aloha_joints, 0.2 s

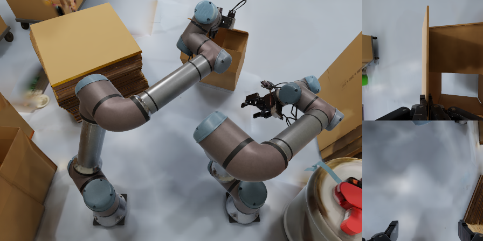R joints 38 -105 117 -75 -59 -43, 372 -338 254, 17 62 -77, 20 74 64, 87. L joints 38 -66 59 -128 -69 -110, 675 -197 503, 69 -29 -66, -61 25 -75, 4. Camera -335 -2 1211, 57 -2 -82, -2 -100 1
[0.658, -1.150, 1.026, -2.228, -1.200, -1.926, 0.05, 0.671, -1.838, 2.045, -1.304, -1.028, -0.755, 0.99]

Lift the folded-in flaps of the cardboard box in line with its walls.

[0.671, -1.127, 1.086, -2.436, -1.237, -1.827, 0.00, 0.671, -1.838, 2.045, -1.304, -1.028, -0.755, 1.00]
